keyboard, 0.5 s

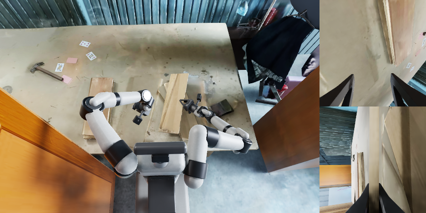R 131 1190 661, -69 28 66, 30 95 -8, 10. L -160 1081 549, -56 78 27, -75 -62 24, 49. Camera 1292, -1 89 46, 100 2 0

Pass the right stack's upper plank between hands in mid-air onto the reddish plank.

R> a121 r20 w7 e2 l1 x10 L> a86 r6 s50 i8 e5 j14
